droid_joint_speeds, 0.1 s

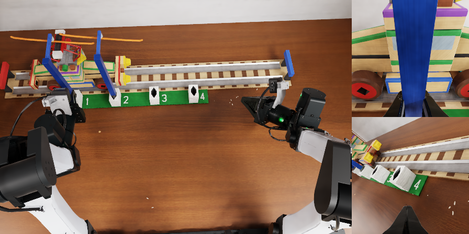R joints -14 101 40 23 -59 6, 393 -199 105, 60 73 -32, 45 -64 -62, 0. L joints 17 118 33 72 16 4, 449 338 78, 98 1 -21, 2 -100 1, 17. Camera 29 22 899, 37 -1 -93, -4 -100 0

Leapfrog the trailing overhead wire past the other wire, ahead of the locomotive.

[0.00, 0.00, 0.00, 0.00, 0.00, 0.00, 1.00, 0.06, -0.32, -0.20, 0.04, 0.00, 0.03, 1.00]
